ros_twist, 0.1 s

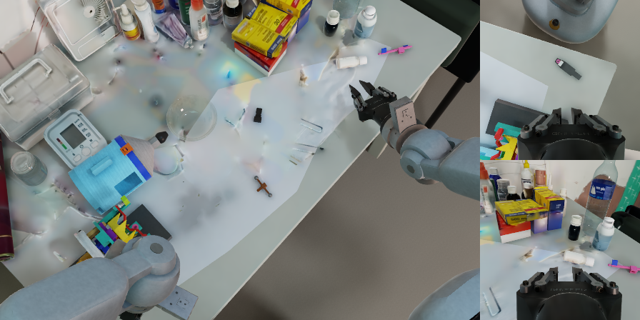R 486 -573 63, 82 -23 -52, -21 -97 9, 23. L 342 100 158, 7 16 -98, -48 87 11, 17. Camera 126 24 1280, 28 -21 -94, -59 -81 0

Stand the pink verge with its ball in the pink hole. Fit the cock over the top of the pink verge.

right_twist: {linear: {x: -0.033, y: -0.235, z: -0.023}, angular: {x: -0.06, y: -0.04, z: -0.30}}
right_gripper: {position: 0.023}
left_twist: {linear: {x: -0.075, y: -0.052, z: -0.102}, angular: {x: -0.02, y: -0.21, z: -1.11}}
left_gripper: {position: 0.017}
